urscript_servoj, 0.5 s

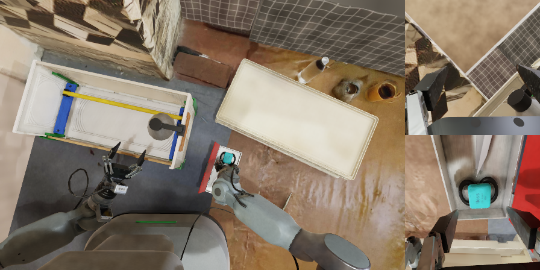R joints -54 30 -38 107 -79 2 -54, 266 -297 86, 28 -10 -95, 32 95 -1, 65. L joints 68 -38 36 -109 30 -10 -55, 327 37 415, 79 -55 27, -26 -70 -67, 89. Camera 303 -199 1137, 9 2 -100, 0 -100 -2
servoj([-0.9386, 0.5268, -0.6590, 1.8647, -1.3705, 0.0264, -0.9368]) # right
rq_move(91) # right
servoj([1.1875, -0.6659, 0.6289, -1.8950, 0.5169, -0.1731, -0.9643]) # left
rq_move(32) # left

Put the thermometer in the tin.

servoj([-1.0027, 0.3927, -0.6519, 1.8781, -1.2995, 0.0005, -0.8122]) # right
rq_move(139) # right
rq_move(33) # left
